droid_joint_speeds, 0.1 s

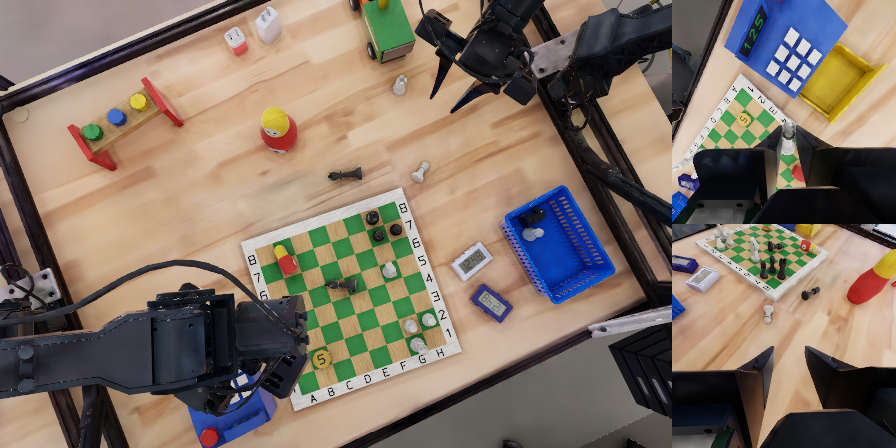R joints -45 64 27 -37 -41 -74, 54 -248 74, -31 62 -72, 84 54 10, 34. L joints -20 101 73 -57 12 123, -149 161 92, -22 -1 -98, 79 59 -19, 14. Camera -115 16 704, 10 -5 -99, -42 -91 0

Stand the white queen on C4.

[0.41, 0.05, -0.56, 1.02, -0.30, 0.85, 0.57, 0.24, 0.41, 0.47, -0.27, 0.45, -0.13, 1.00]
